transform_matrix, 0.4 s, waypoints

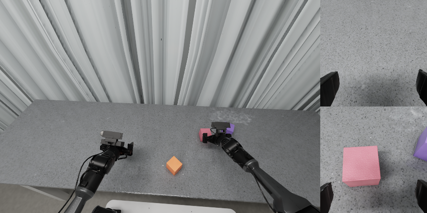R 385 -224 103, 68 -1 -73, 0 -100 2, 99. L 284 274 159, 76 -9 -64, -11 -99 1, 98. Camera -52 62 780, 70 4 -71, 5 -100 0
right matrix: 0.730 -0.001 0.684 0.385 0.011 -1.000 -0.014 -0.224 0.684 0.017 -0.729 0.103; gripper: 0.099
left matrix: 0.637 -0.113 0.763 0.284 -0.062 -0.994 -0.095 0.274 0.769 0.013 -0.639 0.159; gripper: 0.098

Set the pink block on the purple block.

right matrix: 0.728 0.064 0.683 0.382 0.050 -0.998 0.041 -0.206 0.684 0.004 -0.730 0.096; gripper: 0.100
left matrix: 0.637 -0.113 0.763 0.284 -0.063 -0.993 -0.095 0.274 0.768 0.013 -0.640 0.159; gripper: 0.100
